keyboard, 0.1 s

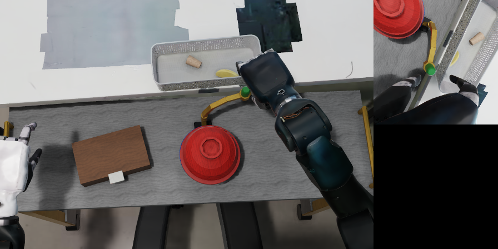R 125 901 351, -12 97 21, -48 -24 84, 46, tips -3 84 170, -4 151 178, -13 98 123, -34 102 116, -48 104 110. L -293 864 213, 10 81 57, 13 -58 80, 61, tips 1 109 135, 1 194 135, 10 127 91, 27 127 89, 49 130 87. Camera 1004, 0 96 28, 100 0 0

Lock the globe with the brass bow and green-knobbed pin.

R> x3 L> z4
